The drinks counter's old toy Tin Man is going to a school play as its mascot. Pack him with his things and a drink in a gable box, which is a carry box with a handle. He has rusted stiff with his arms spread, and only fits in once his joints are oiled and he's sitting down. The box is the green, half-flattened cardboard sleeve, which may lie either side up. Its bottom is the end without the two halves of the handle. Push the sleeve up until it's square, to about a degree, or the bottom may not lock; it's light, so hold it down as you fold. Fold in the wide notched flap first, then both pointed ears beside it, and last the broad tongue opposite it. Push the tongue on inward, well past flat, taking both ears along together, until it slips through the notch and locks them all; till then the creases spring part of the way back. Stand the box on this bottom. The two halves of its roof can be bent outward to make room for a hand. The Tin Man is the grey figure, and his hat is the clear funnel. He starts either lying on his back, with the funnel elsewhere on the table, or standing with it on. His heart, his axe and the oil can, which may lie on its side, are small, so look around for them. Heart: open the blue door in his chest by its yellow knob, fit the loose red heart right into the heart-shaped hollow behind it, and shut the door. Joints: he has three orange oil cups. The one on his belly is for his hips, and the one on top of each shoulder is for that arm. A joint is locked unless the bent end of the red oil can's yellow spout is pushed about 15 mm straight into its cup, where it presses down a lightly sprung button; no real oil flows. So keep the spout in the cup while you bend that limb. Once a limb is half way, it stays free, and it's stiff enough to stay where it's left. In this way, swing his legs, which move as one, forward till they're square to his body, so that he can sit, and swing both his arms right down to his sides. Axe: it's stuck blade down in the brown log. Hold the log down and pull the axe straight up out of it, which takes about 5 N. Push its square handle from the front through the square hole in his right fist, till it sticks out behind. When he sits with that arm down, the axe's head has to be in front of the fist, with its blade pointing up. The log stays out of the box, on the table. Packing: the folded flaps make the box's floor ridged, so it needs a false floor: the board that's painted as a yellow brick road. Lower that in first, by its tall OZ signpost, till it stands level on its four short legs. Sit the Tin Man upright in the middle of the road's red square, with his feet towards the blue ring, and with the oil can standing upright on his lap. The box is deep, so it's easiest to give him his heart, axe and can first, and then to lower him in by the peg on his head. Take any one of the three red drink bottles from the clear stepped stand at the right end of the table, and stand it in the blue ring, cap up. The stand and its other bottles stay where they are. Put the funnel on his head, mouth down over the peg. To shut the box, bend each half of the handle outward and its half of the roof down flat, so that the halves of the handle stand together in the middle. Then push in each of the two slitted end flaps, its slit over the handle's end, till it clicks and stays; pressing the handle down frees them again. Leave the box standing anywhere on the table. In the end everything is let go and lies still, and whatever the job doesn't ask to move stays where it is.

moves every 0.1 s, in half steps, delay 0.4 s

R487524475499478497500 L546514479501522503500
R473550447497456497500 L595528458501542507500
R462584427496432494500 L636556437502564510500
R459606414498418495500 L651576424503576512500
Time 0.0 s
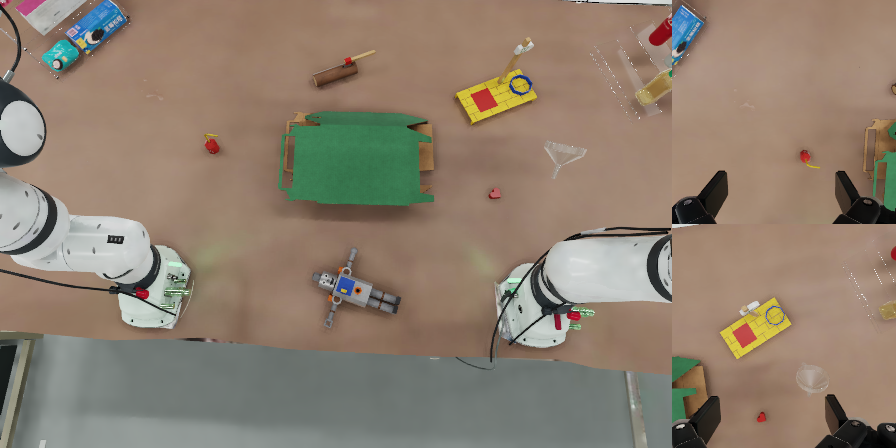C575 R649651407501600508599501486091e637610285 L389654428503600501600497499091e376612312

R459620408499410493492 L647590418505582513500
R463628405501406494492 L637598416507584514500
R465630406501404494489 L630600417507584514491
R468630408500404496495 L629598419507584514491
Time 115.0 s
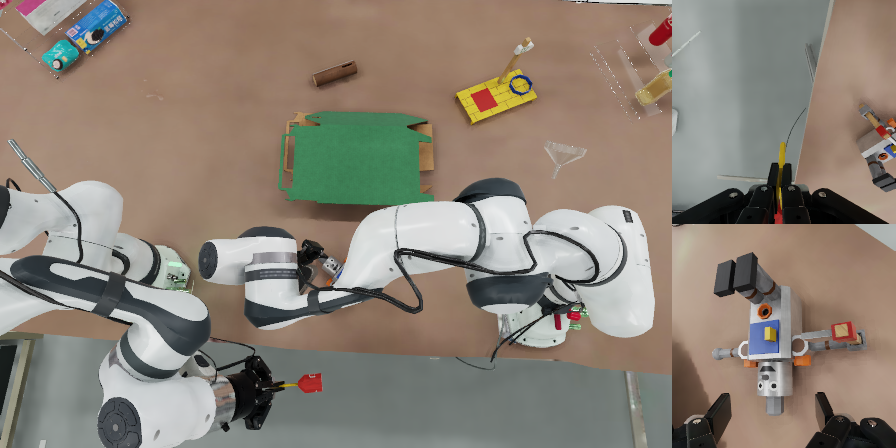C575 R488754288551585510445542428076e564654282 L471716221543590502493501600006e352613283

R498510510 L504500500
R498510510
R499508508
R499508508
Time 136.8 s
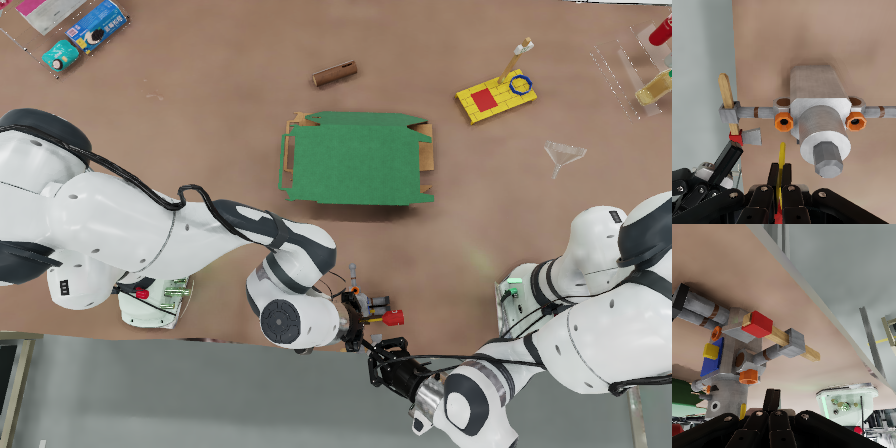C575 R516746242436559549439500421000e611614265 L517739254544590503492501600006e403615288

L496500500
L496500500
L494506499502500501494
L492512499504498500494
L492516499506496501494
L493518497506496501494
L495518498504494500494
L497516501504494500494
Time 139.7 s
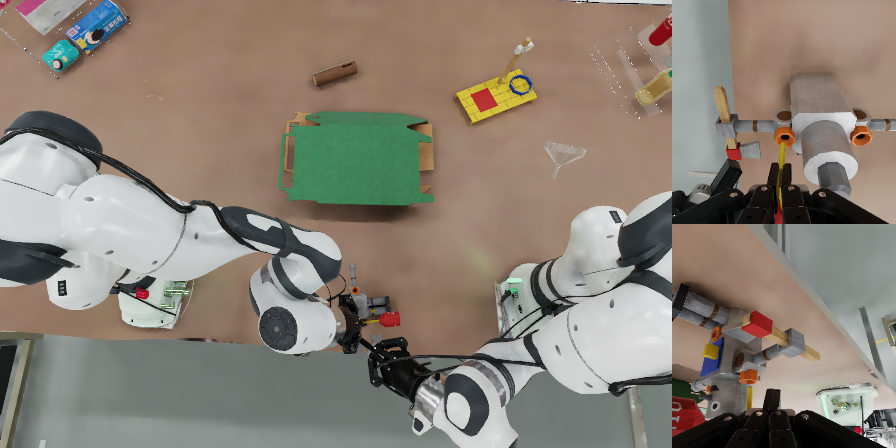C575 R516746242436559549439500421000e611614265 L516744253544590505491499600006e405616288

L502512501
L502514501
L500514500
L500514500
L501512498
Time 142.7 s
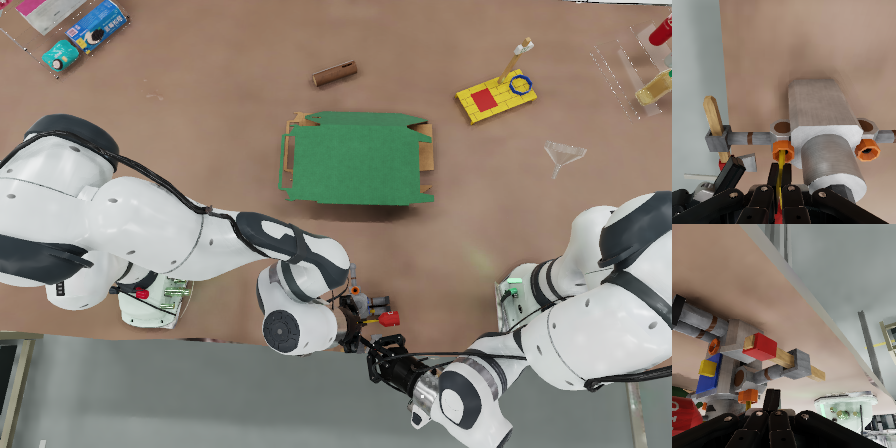C575 R516753244435559548441501419000e606617264 L516749253543590506491498600006e410618288

R488536512
R489538515
R492536514
R493532512
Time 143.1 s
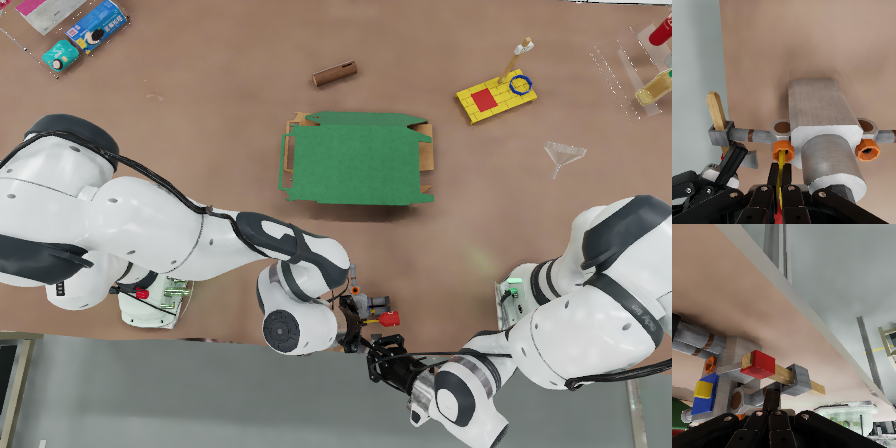C575 R516758243435560547442500419000e601619264 L516749253544590506491498600006e410618288

R493526512
R493524510
R495528511
R496534514
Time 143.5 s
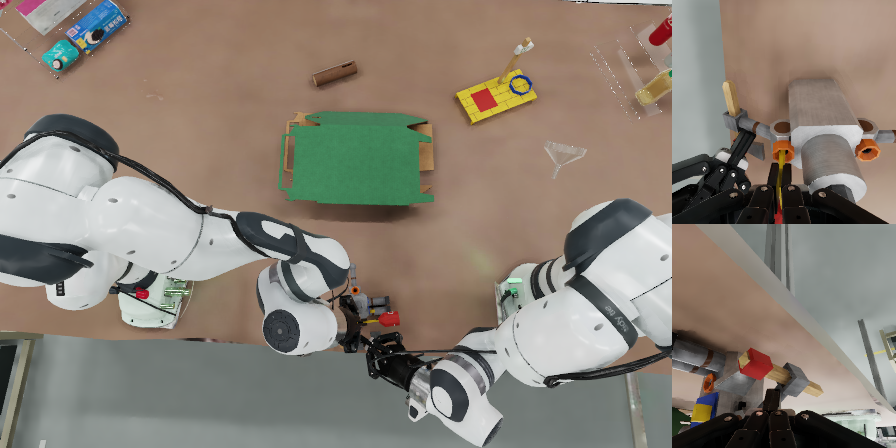C575 R517764245436561547441500419000e597621264 L516749253544590506491498600006e410618288

R496528509
R494526513
R493522512
R491514511
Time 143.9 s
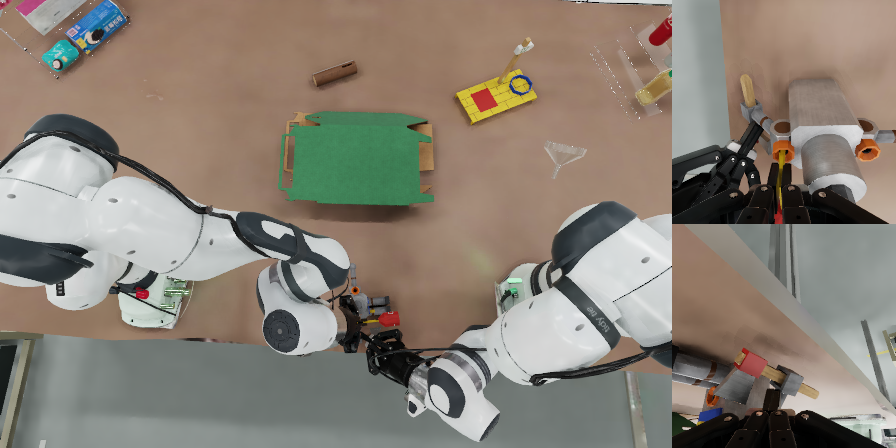C575 R517767247436560548441501419000e594623263 L516749253544590506491498600006e410618288

R490510513
R489508515500496504500
R488508517
R487506520
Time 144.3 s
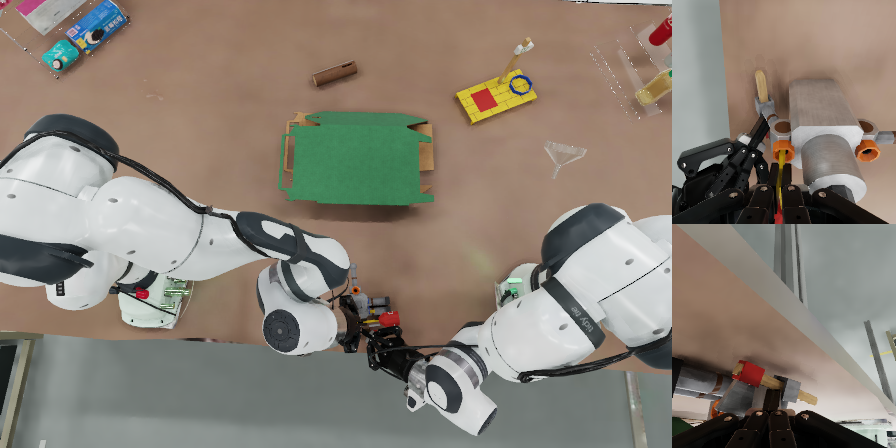C575 R518771249436560548440501420000e591625263 L516749253544590506491498600006e410618288

R488504523
R488502519
R487502514
R490500509
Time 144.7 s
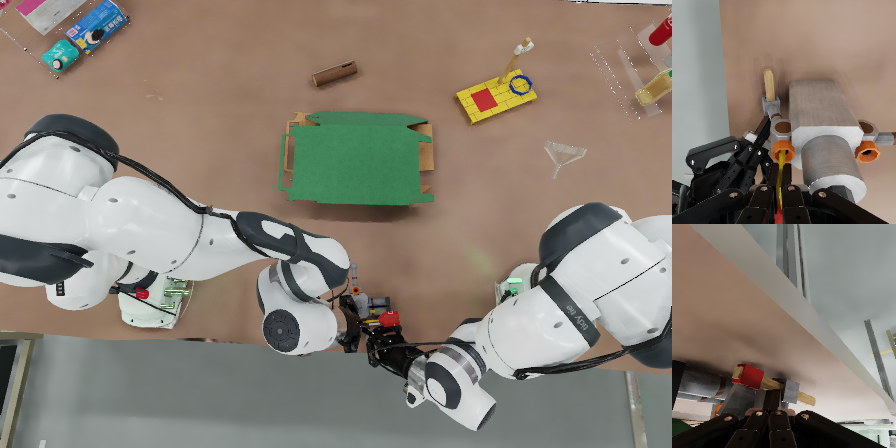C575 R517772251435559548441500419000e591625264 L516749254543590506491498600006e410618288

R489500506
R489500506
R489500506
R489500506
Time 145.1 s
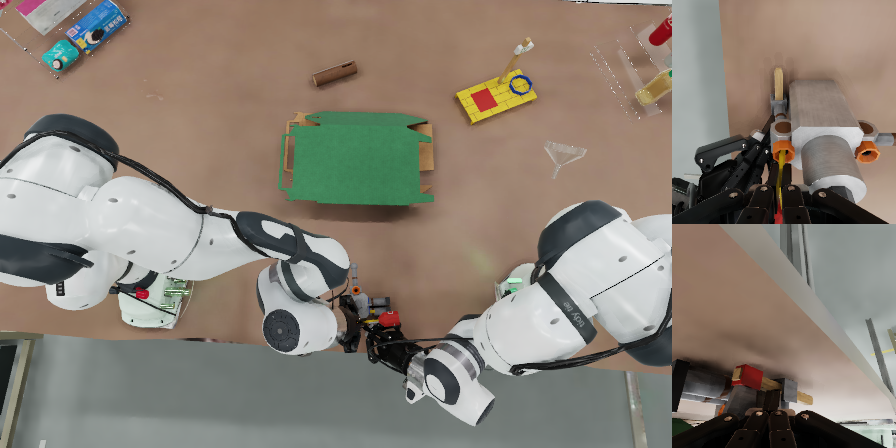C575 R517772253435559548441501420000e590625264 L516749254543590506490498600006e410618288

R489500506
R489500504
R489500504
R489500504
R492500488
R494498473
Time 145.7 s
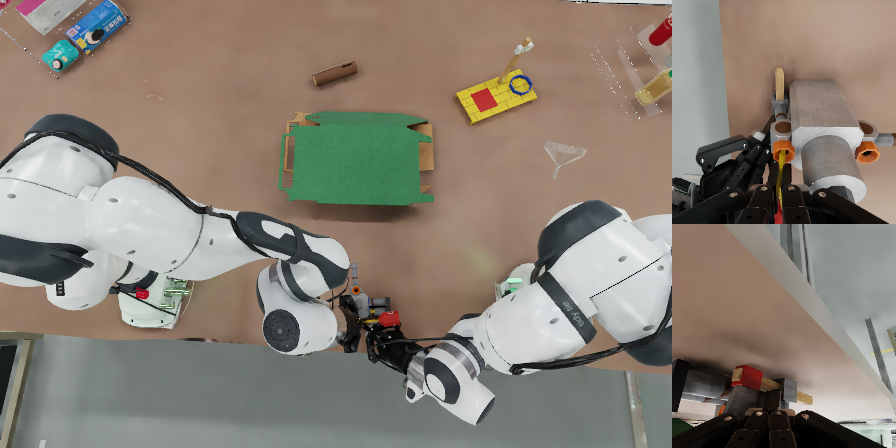C575 R517772253435559548441500419000e590625264 L516750254543590506490498600006e410618288

R495498456
R497498442
R507476440
R516458444
R525440458
R532422472
R565422485501518498500
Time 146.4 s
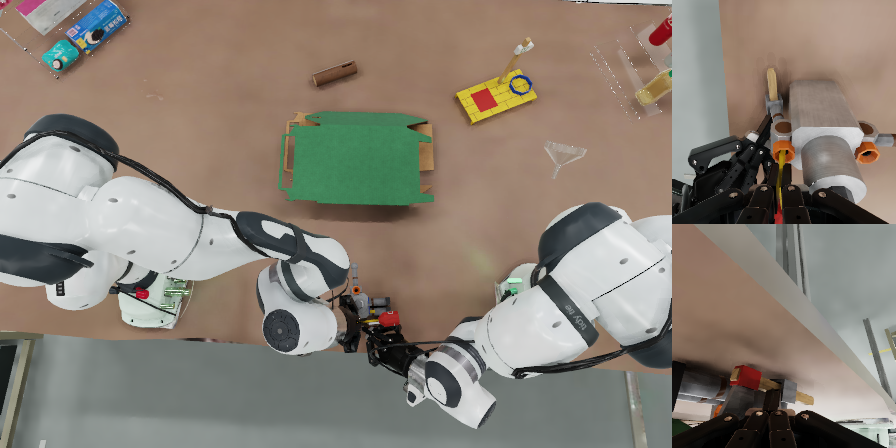C575 R517771248434559547441499419000e591625263 L516750254543590506490498600006e410618288

R604430493495538496500
R623440497489562495500
R626446501486580496500
R621452503485592500500
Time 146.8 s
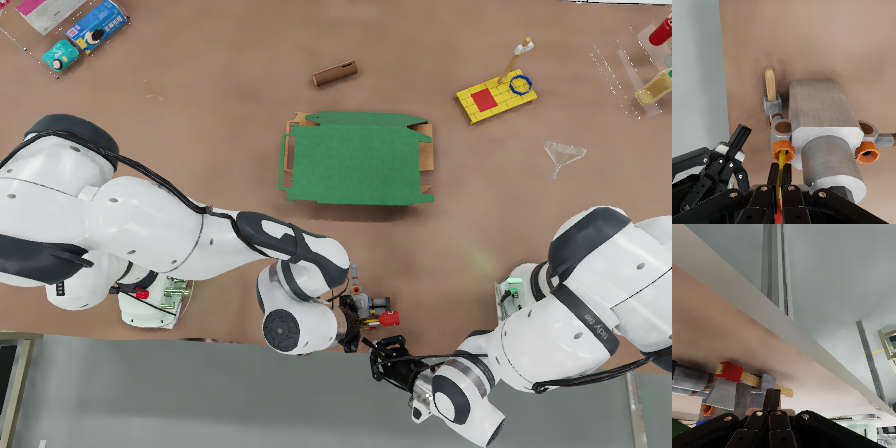C575 R521766242436561547439497421000e596622262 L516750254543590506490498600006e410618288

R615458502482598501500
R611462505482602501500
R611464511484604502500
R609464526486604503500
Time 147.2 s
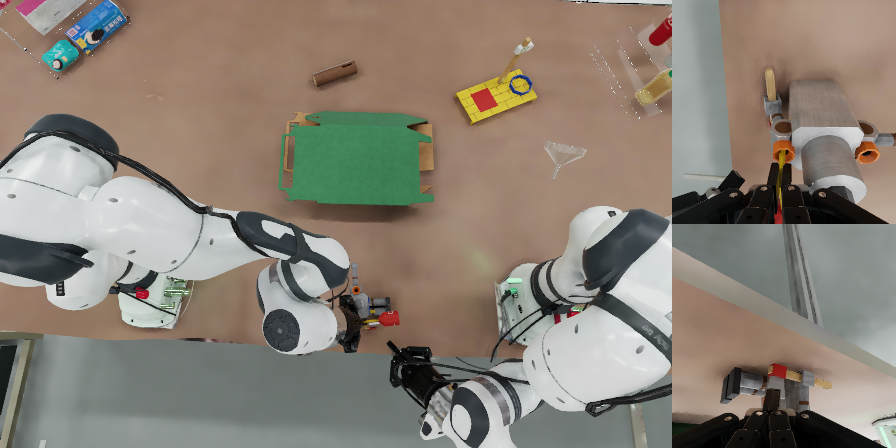C575 R539760240460568561414494450000e604618261 L516750254543590506490498600006e410618288

R607462540485604504500
R598462560487604505500
R592462579487606505500
R583464595489606504500
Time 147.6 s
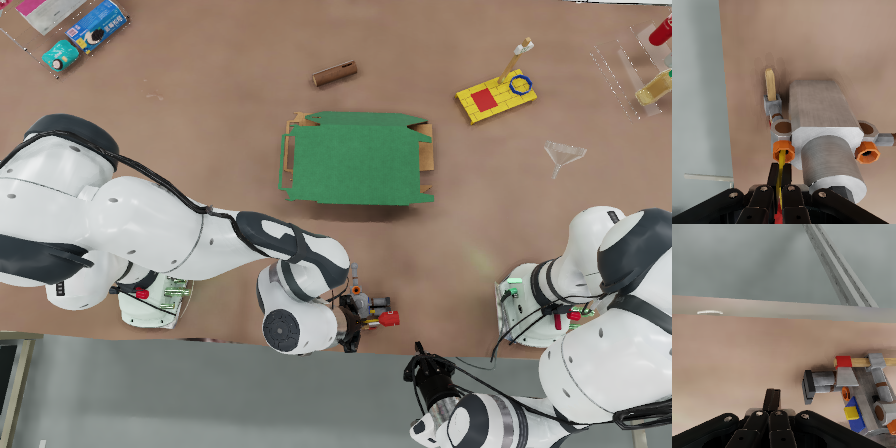C575 R555757240495576565400492502000e608616262 L516750254543590506490498600006e410618288

R576466601489606506500
R567470601489606506500
R561474601488606508500
R546478599488606508500
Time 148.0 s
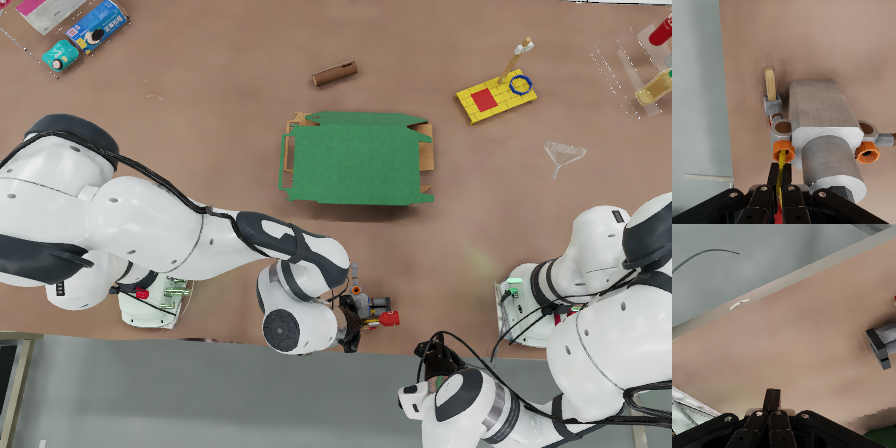C575 R567754248528581551417493555000e615613266 L516749254543590506490498600006e410618288

R536480597488606508500
R520484594489608506500 L498470499
R509488589489608506500e531496518 L498440499498502499494
R497490586488608503500e511498520 L507412499
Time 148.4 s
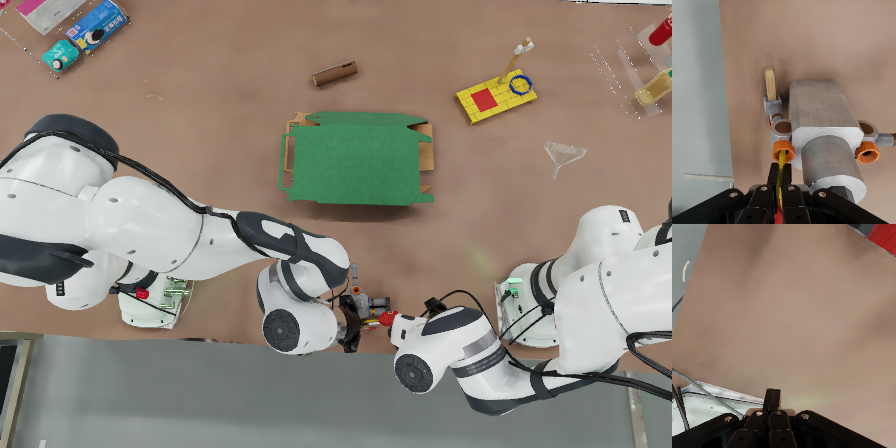C575 R574750264548584525459497591000e624611272 L516749254543590506490498600006e410618288

R490492583487608501500 L514390502501506498494
R482490582487608501500 L530392515503508497494
R472490579486606498500 L540404533505508498494
R455488572482606496500 L528428560506508501494
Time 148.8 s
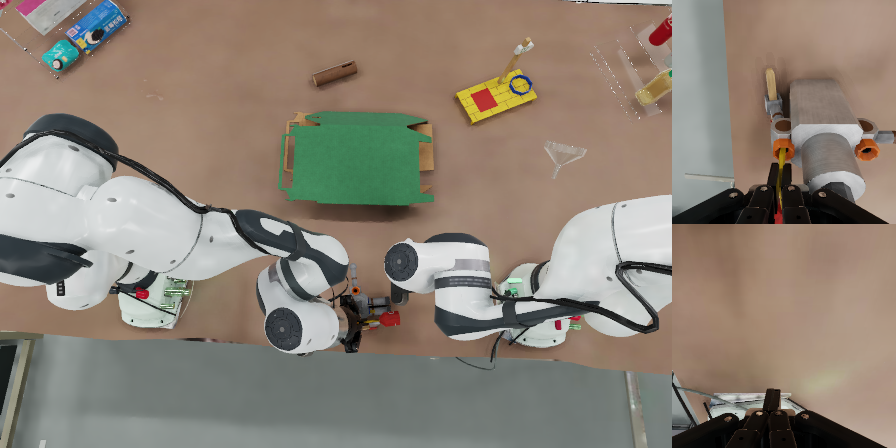C575 R574748281551586492514502599000e629610276 L517747253542590504490500599006e408617288

R440488568481606494500 L514448583505508502494
R419486545477606492500 L496462594504508502494
R403482523475604491500 L485466598504508502494
R393478495472602490500 L455484574502508501494
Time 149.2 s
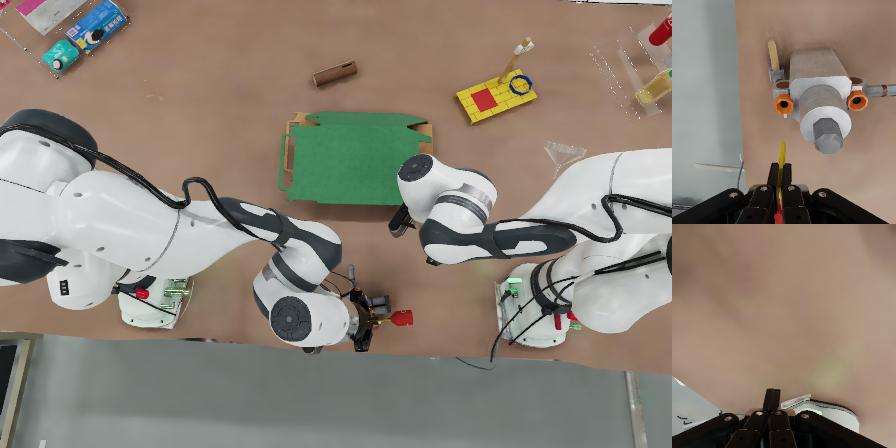C575 R571747296535585461564508576000e628610281 L524734256545590501493502600006e404615289

R388476477471602492500 L430502550503508499494
R388476466470602493500 L427530523503510499494
R390478463470602493500 L431552507503510499494
R397480461467602495500 L454536502503508499494
